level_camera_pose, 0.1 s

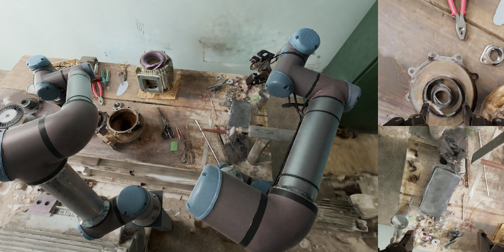R 288 646 587, -10 94 32, -99 -7 -11, 87. L -596 840 623, 6 100 -2, 96 -5 29, 51. Camera 1009, -2 85 52, 100 2 0
R572662397490594532401493489087 L351710406506600498596495529051

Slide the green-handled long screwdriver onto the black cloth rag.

R555684408488599510402490481088 L351710406506600498596495529050
